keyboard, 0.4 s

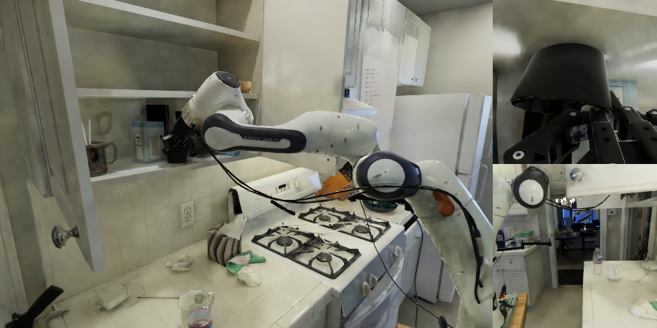R -264 152 877, -63 63 45, -57 1 -82, 10. Camera 667, 0 22 98, 100 0 0

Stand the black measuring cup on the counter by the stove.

> d2 r12 s4 x10
